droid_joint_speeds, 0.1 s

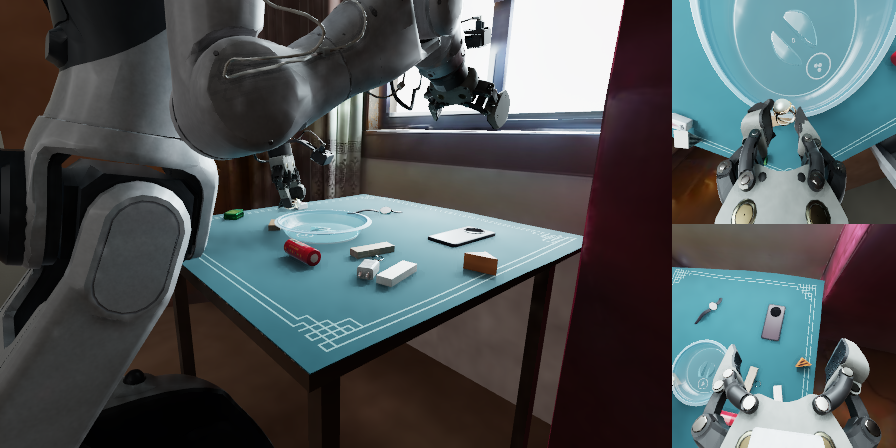R joints -89 -79 94 -127 -76 -3 65, 456 -248 266, 80 12 -58, 14 -99 -2, 121. L joints 72 -59 -47 -107 61 -8 -77, 302 132 72, 12 -16 -98, -79 -61 0, 27. Camera -192 -656 259, 61 75 -25, 78 -63 0

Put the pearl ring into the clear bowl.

[0.00, 0.00, 0.00, 0.00, 0.00, 0.00, 0.00, 0.00, -0.08, -0.22, 0.28, 0.25, 0.20, -0.21, 0.21, 1.00]
